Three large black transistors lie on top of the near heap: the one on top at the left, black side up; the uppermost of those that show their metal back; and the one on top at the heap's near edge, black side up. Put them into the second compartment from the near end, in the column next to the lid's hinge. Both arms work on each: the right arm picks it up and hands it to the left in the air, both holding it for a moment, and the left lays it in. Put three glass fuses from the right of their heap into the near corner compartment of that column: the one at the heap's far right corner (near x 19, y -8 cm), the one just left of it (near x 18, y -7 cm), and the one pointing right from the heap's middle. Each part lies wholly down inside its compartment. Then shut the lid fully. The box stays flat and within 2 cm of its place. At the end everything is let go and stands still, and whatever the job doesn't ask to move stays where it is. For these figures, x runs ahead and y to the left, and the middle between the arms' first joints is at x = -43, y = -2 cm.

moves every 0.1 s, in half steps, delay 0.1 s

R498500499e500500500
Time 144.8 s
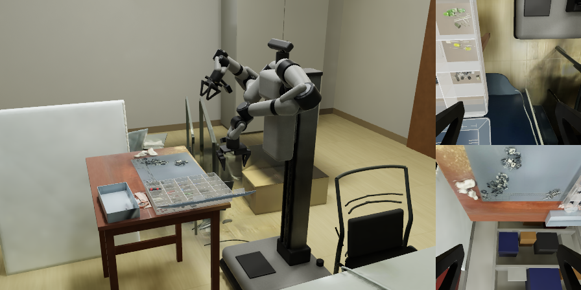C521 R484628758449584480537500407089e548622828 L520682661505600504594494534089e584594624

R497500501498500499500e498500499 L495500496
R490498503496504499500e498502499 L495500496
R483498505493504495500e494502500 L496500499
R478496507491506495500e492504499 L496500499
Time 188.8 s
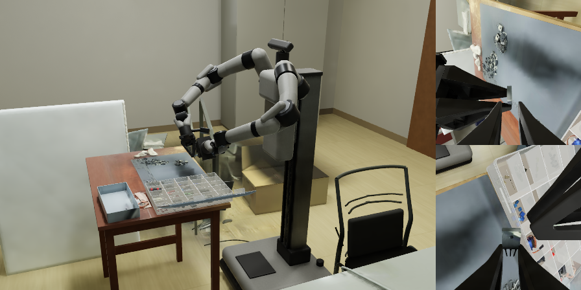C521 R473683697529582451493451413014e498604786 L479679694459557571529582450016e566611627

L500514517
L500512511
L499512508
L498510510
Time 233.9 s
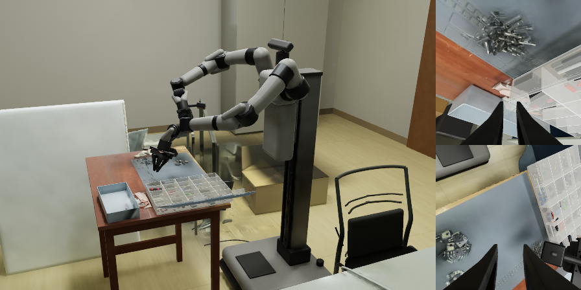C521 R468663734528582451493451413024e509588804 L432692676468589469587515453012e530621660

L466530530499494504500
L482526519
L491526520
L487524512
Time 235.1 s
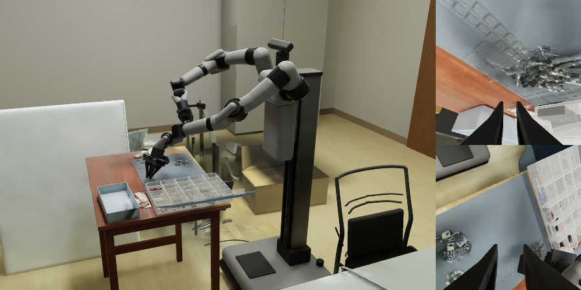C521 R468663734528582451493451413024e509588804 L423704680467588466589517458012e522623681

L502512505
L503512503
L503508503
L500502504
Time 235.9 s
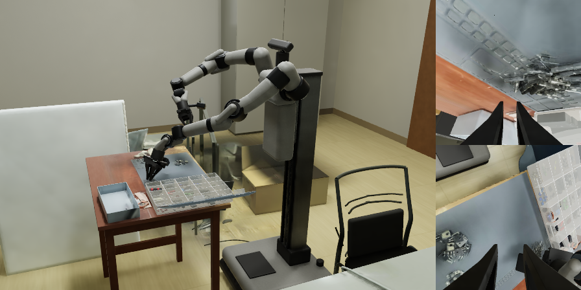C521 R468663734528582451493451413024e509588804 L424705680467588466589517458012e521623682

hold
hold
hold
hold
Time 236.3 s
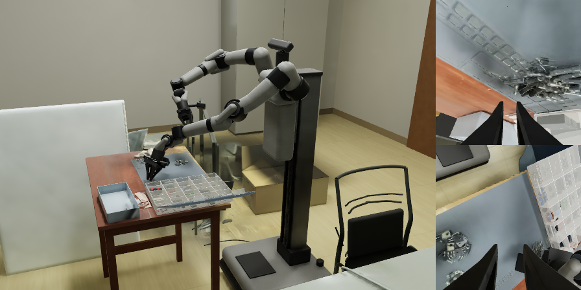C521 R468663734528582451493451413024e509588804 L424706681467589467589517458012e521623682

L500502500
L501506503
L501508503
L503514503
L506516502
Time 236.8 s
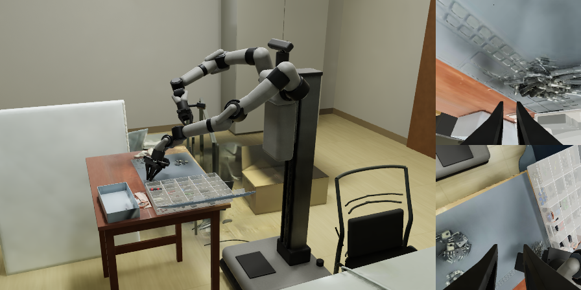C521 R468663734528582451493451413024e509588804 L424706681467588466589517457012e521624682

L506516502
L504512500
L504510501
L504510501
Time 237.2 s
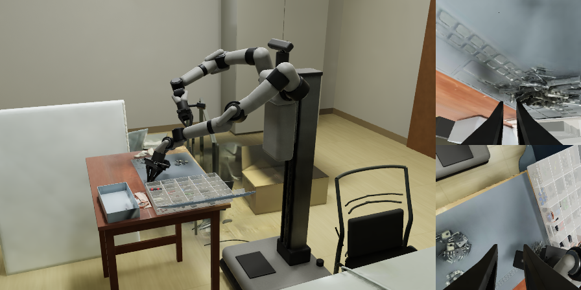C521 R468663734528582451493451413024e509588804 L424708680467588466589517457012e522625682

L504510501
L504510501
L504508501
L504508501
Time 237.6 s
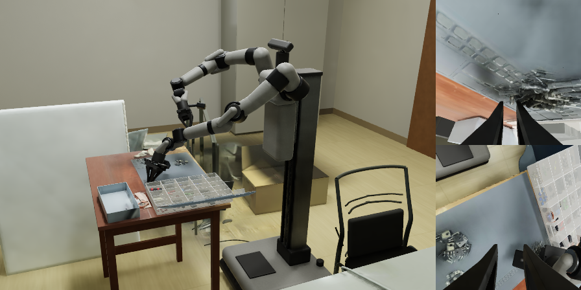C521 R468663734528582451493451413024e509588804 L424709680466588466589517457012e522626683

L504508501
L506508502
L506508502
L503506499
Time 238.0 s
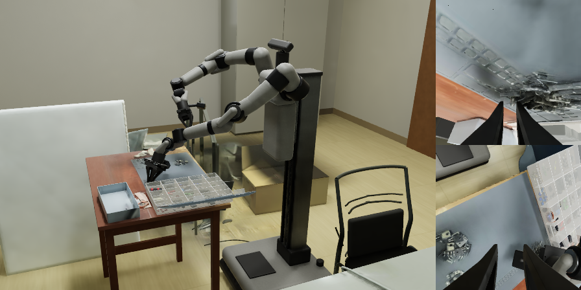C521 R468663734528582451493451413024e509588804 L424709681466588467589518457012e522626683

L501502496
L502502501
hold
L500498496
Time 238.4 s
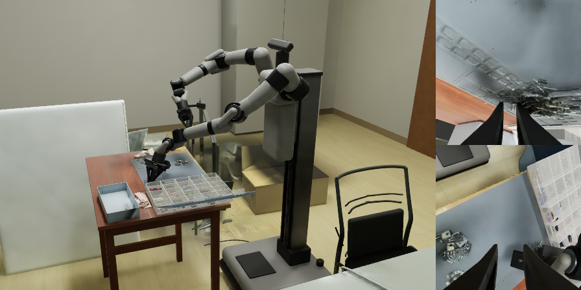C521 R468663734528582451493451413024e509588804 L424710682467589468589518457012e522626683

L500498496
L500498496
L500500496
hold
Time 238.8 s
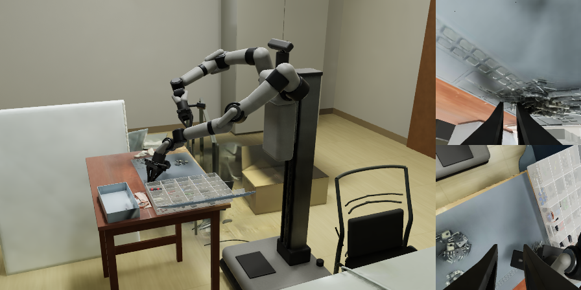C521 R468663734528582451493451413024e509588804 L424710682467588467589518457012e522626683

hold
hold
hold
L500500500502500501495
L500500500502500501495
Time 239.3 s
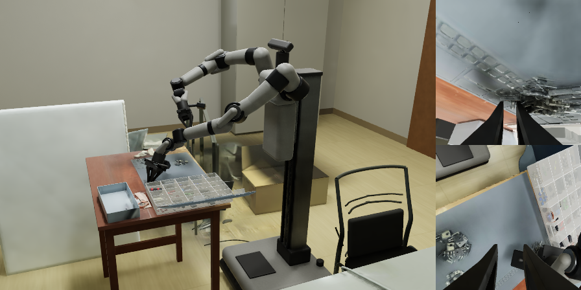C521 R468663734528582451493451413024e509588804 L424710681467588467589518457010e522626683

L500498500500500500495
hold
hold
hold
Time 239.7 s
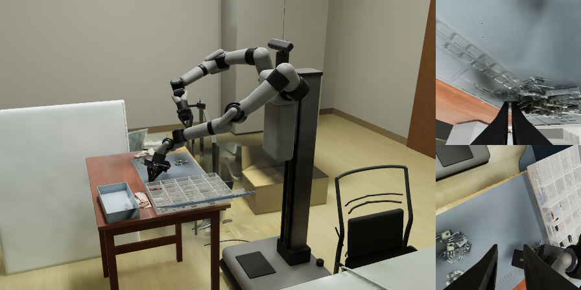C521 R468663734528582451493451413024e509588804 L425710681467589467589517458003e522626683

hold
L499500502500500500507
hold
hold
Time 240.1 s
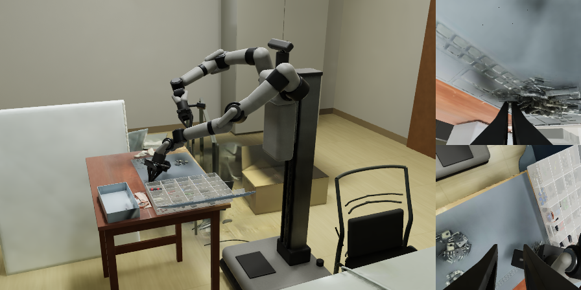C521 R468663734528582451493451413024e509588804 L425710681467588467589517457003e522626683

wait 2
L498496499
L496490500
L491480501
L489472502
L489460500
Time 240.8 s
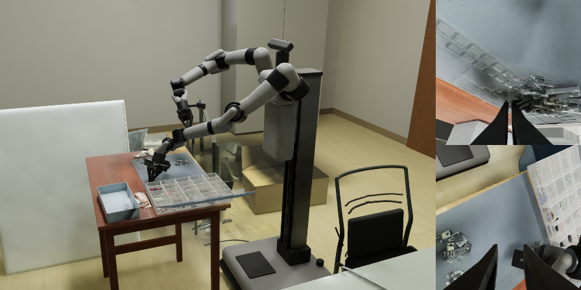C521 R468663734528582451493451413024e509588804 L424709681467589468589517458003e522625682

L494456500
L503446486502494501500
L512436474504488501500
L523436466504486501500e526490412
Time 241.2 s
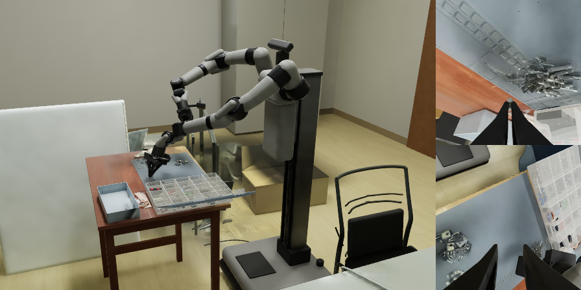C521 R468663734528582451493451413024e509588804 L425701684468590470589518459003e522621678

L533442463504484500500e531494411
L555468456505482498500
L565484458507484498500
L569490453508484496500
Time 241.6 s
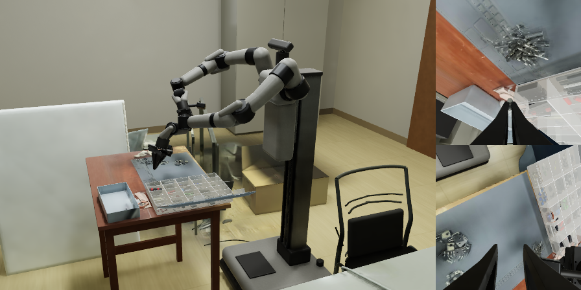C521 R468663734528582451493451413024e509588804 L433691679471591472593520470003e528619662

L543492465505488498500
L541490468504488500500
L556492474506486500500
L569494464507486498500
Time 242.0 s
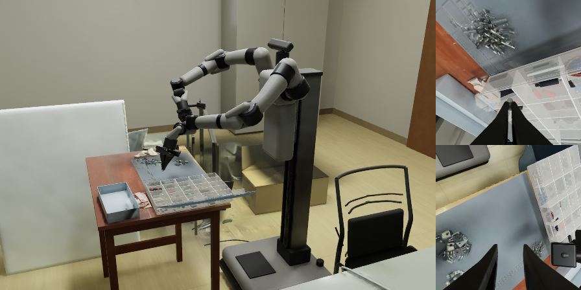C521 R468663734528582451493451413024e509588804 L443690673474593475595521479003e535618651

L547498466503488497500
L546498468503488497500
L560496475508488496500
L572496467510486497500
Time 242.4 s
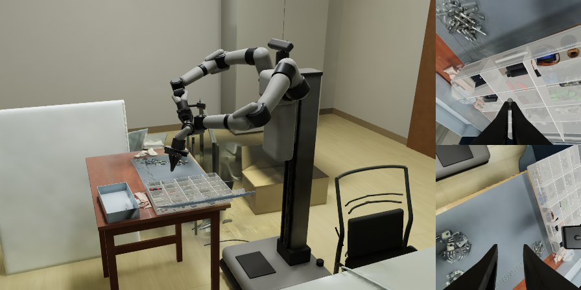C521 R468663734528582451493451413024e509588804 L454688668476594477597521488003e542616643

L547500466504488500500
L548502473505488498500
L560500477509488499500
L569498468509486499500
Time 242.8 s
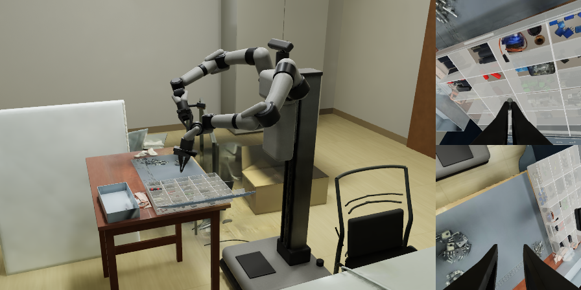C521 R468663734528582451493451413024e509588804 L464687663479596480598520497003e550614636

L548502469505488498500
L548500475505488498500
L558494476508486501500
L567494467509484499500
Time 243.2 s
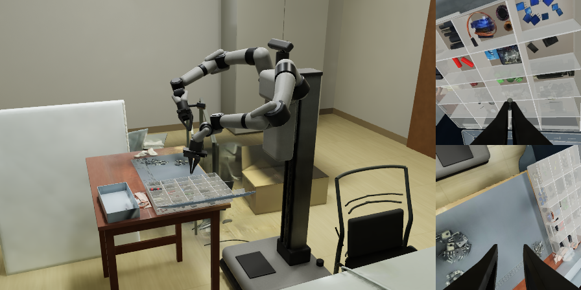C521 R468663734528582451493451413024e509588804 L475687658482597483598519506003e559612630

L548502469505488498500
L543496471506488500500
L550490474508486503500
L567492463506484500500
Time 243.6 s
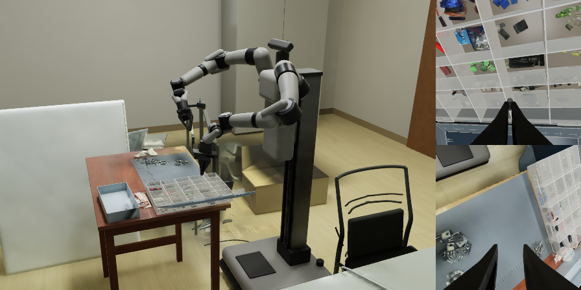C521 R468663734528582451493451413024e509588804 L486686654484598487597518515003e569609626

L547498470505488498500
L544496474506488500500
L552494474508486501500
L571498464507484498500e557450495
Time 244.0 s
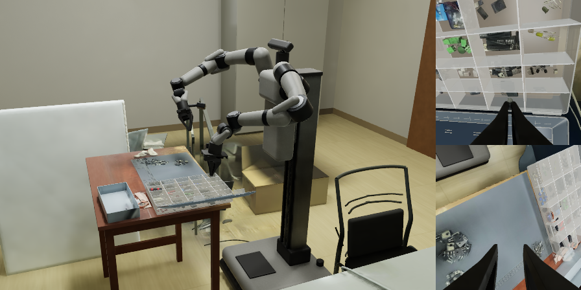C521 R468663734528582451493451413024e509588804 L497685649486599491596516525003e578604624

L546500472504490500500e534458500
L536516477504492500500
L534534483506492502500
L535534485504492500500
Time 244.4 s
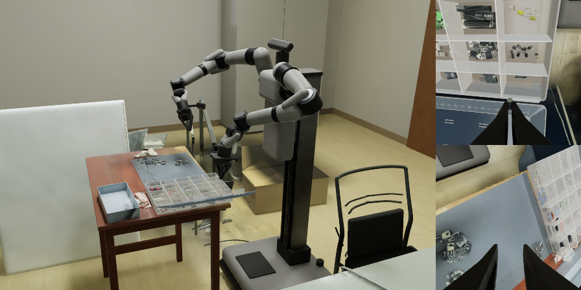C521 R468663734528582451493451413024e509588804 L506687643486599494593515533003e586599623

L519540494
L502544501
L501546503
L498526510e487508501
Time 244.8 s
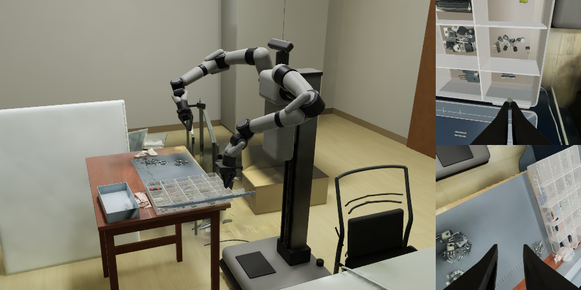C521 R468663734528582451493451413024e509588804 L511696641488599495592514537003e587601623

L495518507e487504501
L492516504
L488514504
L492514504
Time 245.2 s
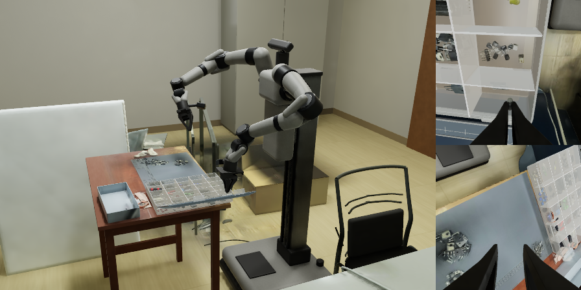C521 R468663734528582451493451413024e509588804 L512701641488599495592513537003e586603623

L494514504
L492512504
L492508504
L492508504
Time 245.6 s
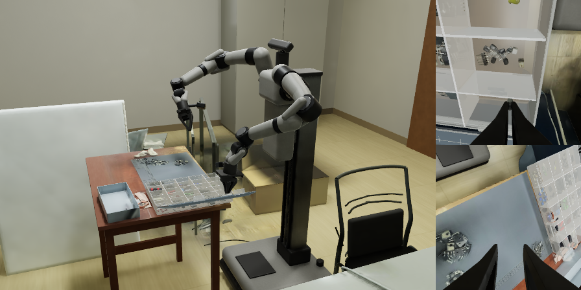C521 R468663734528582451493451413024e509588804 L512704641489599495592512537003e585605623

L493508502
L493508502
L492502504
L490498503
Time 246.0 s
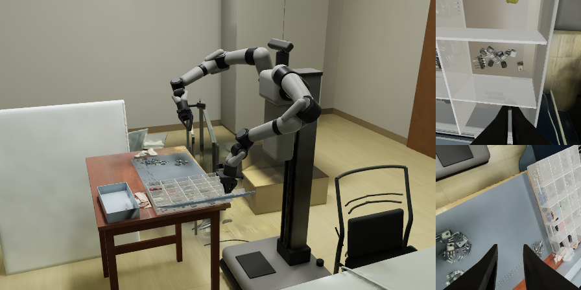C521 R468663734528582451493451413024e509588804 L512706641489599495592512537003e584606623

L490496503
L491496501
L491496501
L493498502
L497498503
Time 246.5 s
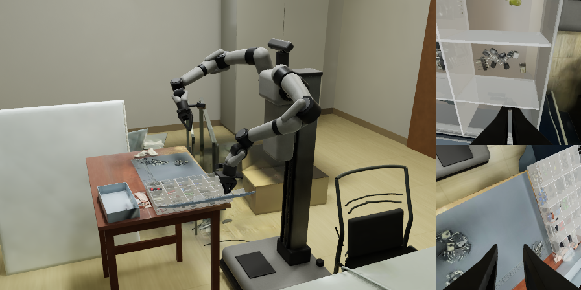C521 R468663734528582451493451413024e509588804 L511705642488599495592513536003e584606623

L499500502
hold
L501500498500500500514
L501498496500500500509
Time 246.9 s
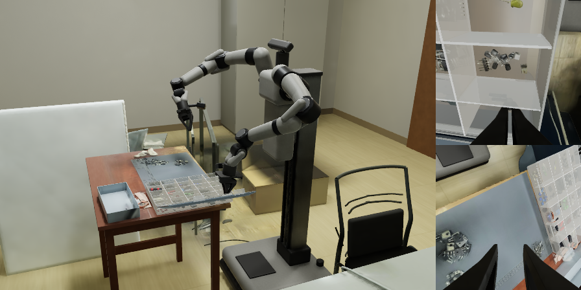C521 R468663734528582451493451413024e509588804 L511705642487599495592513536006e584606623

L503496497
L504494495
L506472496
L507452498
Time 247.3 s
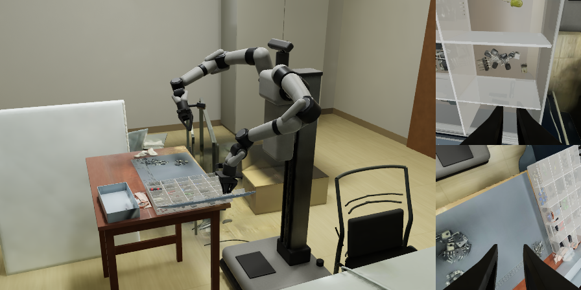C521 R468663734528582451493451413024e509588804 L511705642487599496592513536013e585605623

L512434496502498501500
L521430491504494501500
L521442489504494501500
L521448478510490512488
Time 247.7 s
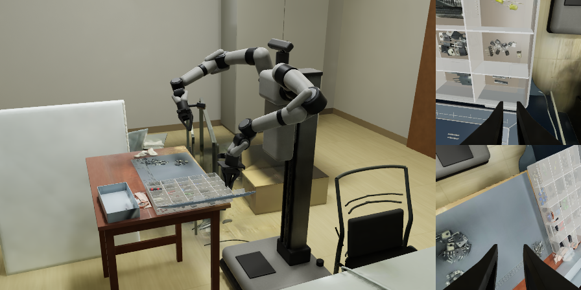C521 R468663734528582451493451413024e509588804 L513693642485599498592514538013e590596624

L531454469520484520488
L539462451520480522500
L541472451520480520500
L542480456522478521500
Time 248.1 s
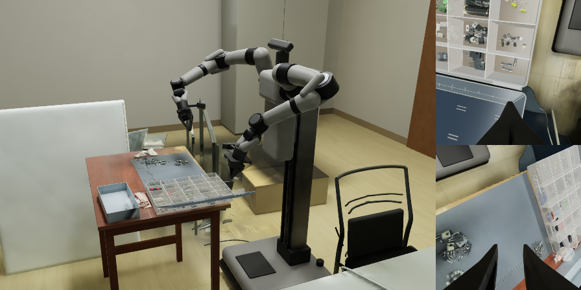C521 R468663734528582451493451413024e509588804 L516683638469595510585522548000e601583627

L543480454522478521500
L545488459525480520500
L544488456522480521500
L543494458522478521500
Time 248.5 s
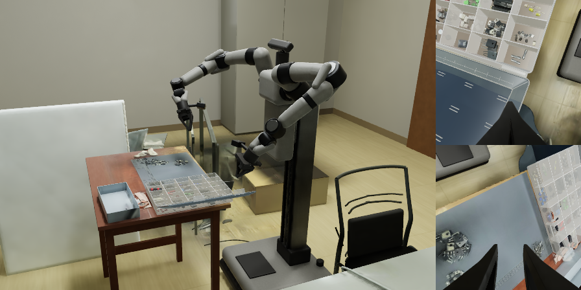C521 R468663734528582451493451413024e509588804 L522678630451585521574527562000e607575632

L542498462524480522500
R503496475495502502476 L540506461524480522500
R504494448490504505476 L540512461525480520500
R508490431485504505490 L538518467525482520500
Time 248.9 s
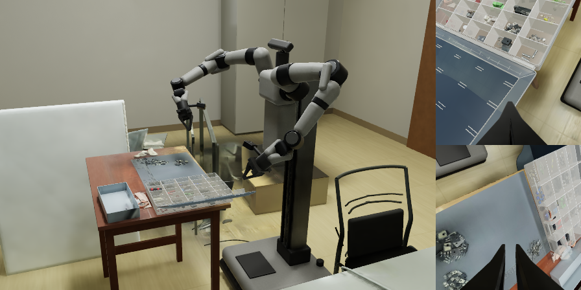C521 R467662731527581448492448415005e509588804 L528677622434570527560528575000e608575632

R508492426485504505500 L534522470523482519500
R507496445490502503500 L525520484517488513500
R509496446490502503500 L525522484517488513500
R506494436488504504500 L526518475521486518500
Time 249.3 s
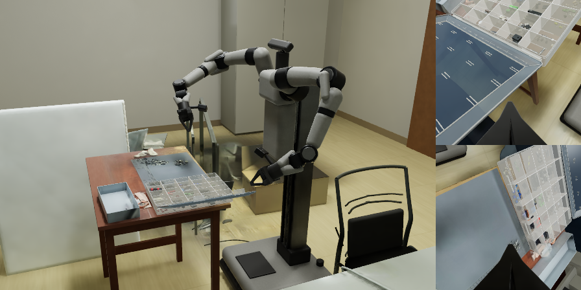C521 R468660718522578441492441420000e508588802 L534679616423557528548524584000e605581629

R509496446490502503500 L528524481517488511500
R510496444490502503500 L528532481517490511500
R507494434487504506500 L524534470521488518500
R511496447488502504500 L527538474516490510500
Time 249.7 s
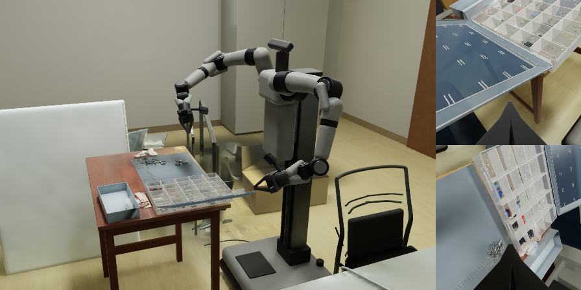C521 R468658707517574434491435425000e506590801 L538682609413543526537519591000e603590626

R514496445489500502500 L509542476509496503500
R507496441490504505500 L493544461505500504500
R508494443490504503500 L490540458503498503500
R513490436488502504500 L479530482
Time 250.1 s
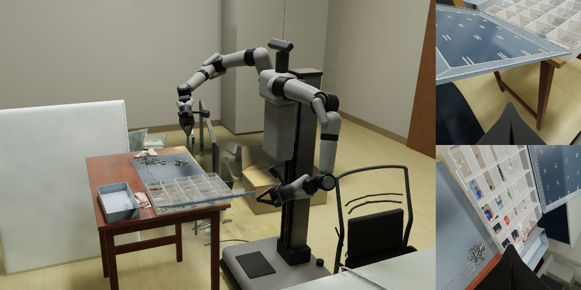C521 R469657696513569429492429430000e504592798 L539690601411538524532516593000e600602624

R506492432485504505500 L458516482
R512494445488500504500 L458506482
R513492443489500502500 L461490485
R506488432487504506500 L461486490
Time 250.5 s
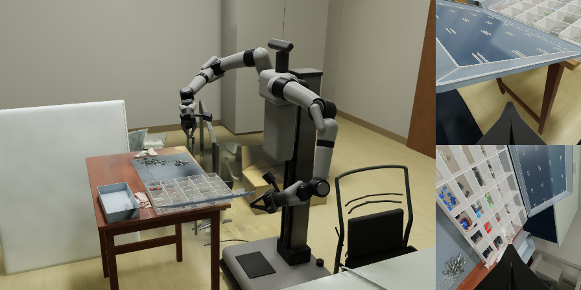C521 R471657684510564424492424436000e501595794 L533693598411537525532514594000e598607623

R506488443488504504500 L462484493
R513488441488502504500 L475472504
R506488432485504505500 L492470516
R506490443488502504500 L496472511
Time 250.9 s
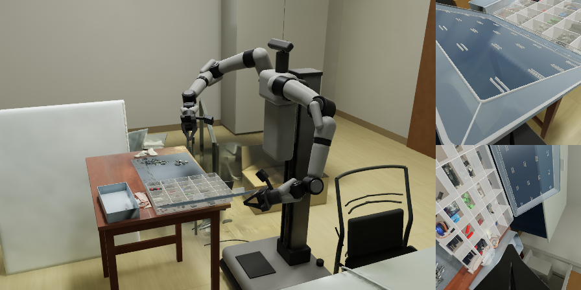C521 R471655673505558419493419442000e499599789 L526689598410536526533514594000e598605623

R511490440488502504500 L498464506
R501490434487506506500 L496454518
R503490446490504505500 L494458515
R509488441488502504500 L494456515
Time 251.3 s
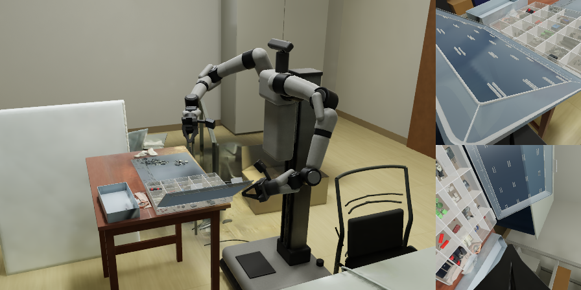C521 R473653661502551414494414449000e496604783 L525681602411536527533513593000e600597624

R503488433485504505500 L493454525
R503492446489504502500 L494460523
R511490442489502502500 L492462523
R501488434487506506500 L492460533
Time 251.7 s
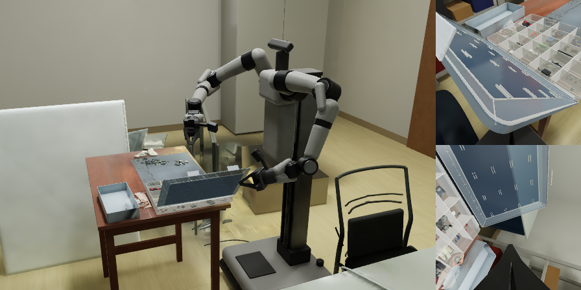C521 R474652649499545411496411455000e495609775 L522673607411536526533514593000e602589626

R500490447488504504500 L493468531
R511488447488500504500 L489468530
R502488443487504506500 L486468544
R499494461492504504500 L491474537
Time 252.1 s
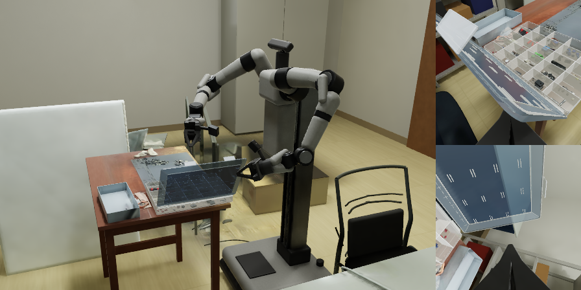C521 R474650639495538408498407462000e494613768 L520666614411537526533514593000e605582629

R509494482 L489478534
R499496497 L488482545
R493500502 L489484541
R493498502 L489488534
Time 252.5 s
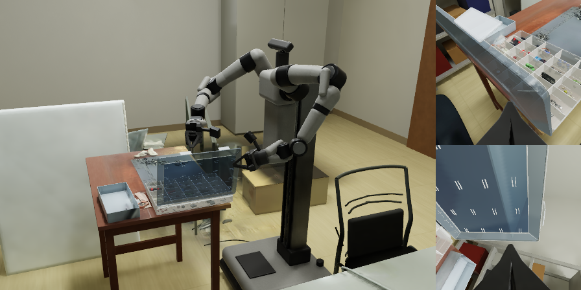C521 R476649635495535407498406465000e494615764 L516661624411536527533514593000e607578631

R496498500 L491496535
L488492545
L494496521
L498500518
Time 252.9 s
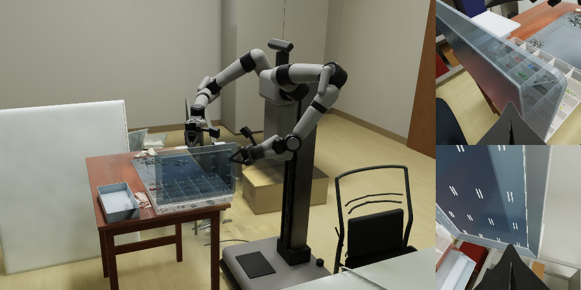C521 R475649635494535407499406465000e494615764 L513659631411536526533514593000e608577632

L497504520
L497504525
L498504516
L499504515
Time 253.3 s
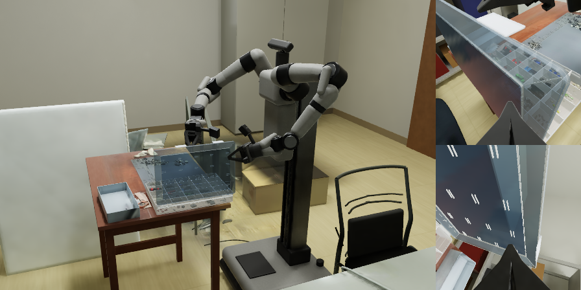C521 R475649635494535407499406465000e494615764 L512659634411537526533514593000e608576632

L500502513
L500504513
L498504512
L498504512
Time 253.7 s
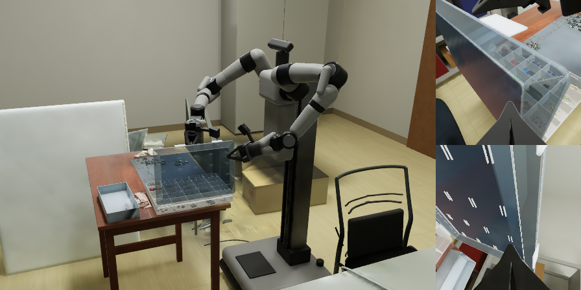C521 R475649635494535407499406465000e494615764 L511659636411537525533515593000e608576632

L500502513
L502504507
L503504503
L502504501
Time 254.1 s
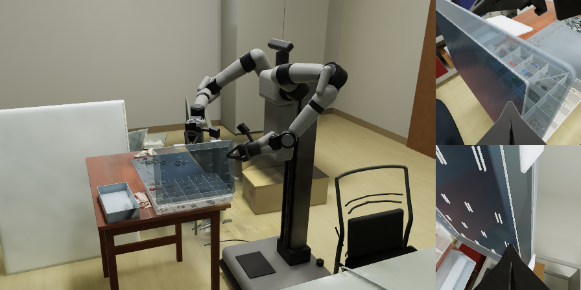C521 R475649635494535407499406465000e494615764 L511659637411537526533514593000e608576632

L502506501
L502504501
L502504501
hold
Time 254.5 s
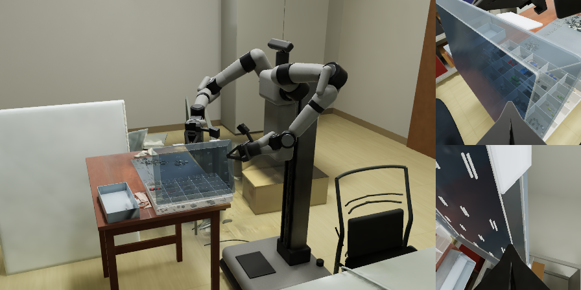C521 R475649635494535407499406465000e494615764 L511659638411537526533514593000e608577632

hold
R492506516 L515500493
R486512533 L530500488
R479522552 L540498483
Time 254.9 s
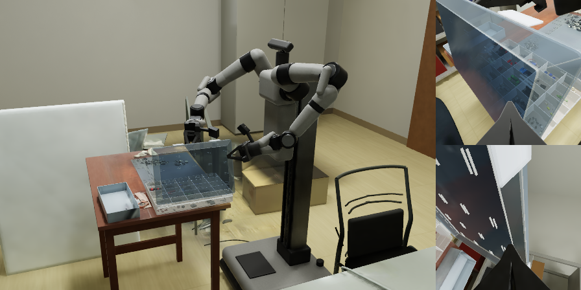C521 R474650636493535407499406465000e494615766 L512659638411537526532513594000e608576632

R483528558 L544498478
R482536560 L546494481500500500540
R484542560 L544494484500500500540
R490534545 L534496489500502500540
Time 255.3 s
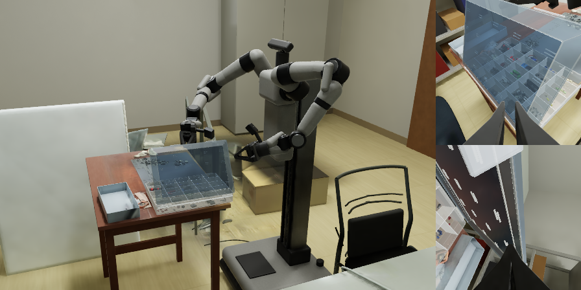C521 R469654648492534406499406466000e495615773 L520658634410536525532514594020e610573635

R490540543 L533492491500502500530
R489548547 L538488490500502500517
R490552545 L536490488501500498506
R487560546 L533488486
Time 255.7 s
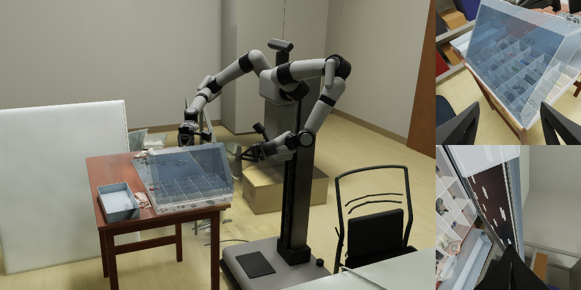C521 R465661656493534406499406466000e496616778 L526656632410536526533514593059e612570638

R493562542 L531486490
R496558535 L529488490
R496562535 L517492494
R497564531 L508496496
